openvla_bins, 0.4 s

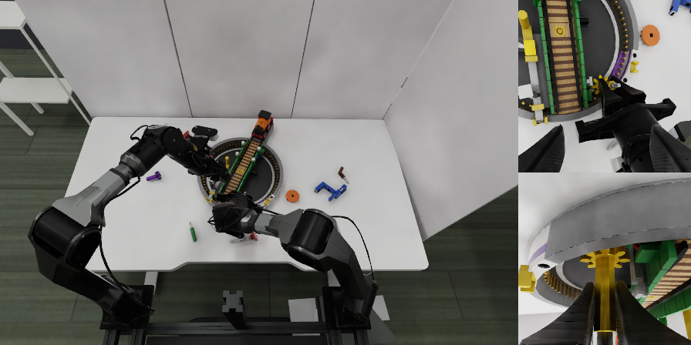R -45 84 963, 20 -13 97, -94 -30 15, 14. L -115 7 827, 42 37 83, 83 21 -52, 60. Camera 939, 3 -51 -86

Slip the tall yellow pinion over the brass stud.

128 128 129 128 126 124 0 128 128 128 128 128 128 155
